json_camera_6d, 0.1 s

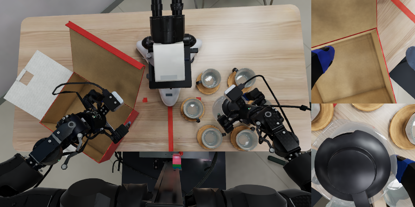R 269 12 819, -18 -17 97, 77 -63 3, 98. L -122 25 743, 43 -19 88, 65 74 -16, 100. Camera 926, -7 -14 -99
{"right": {"position": [0.269, 0.012, 0.819], "rotation": [-0.609, -0.755, -0.244, 0.772, -0.634, 0.035], "gripper": 0.098}, "left": {"position": [-0.122, 0.025, 0.743], "rotation": [0.625, -0.643, -0.443, 0.651, 0.742, -0.158], "gripper": 0.100}}

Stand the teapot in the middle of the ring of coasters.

{"right": {"position": [0.285, 0.031, 0.812], "rotation": [-0.615, -0.754, -0.229, 0.770, -0.637, 0.031], "gripper": 0.100}, "left": {"position": [-0.122, 0.025, 0.743], "rotation": [0.626, -0.642, -0.443, 0.650, 0.743, -0.159], "gripper": 0.100}}
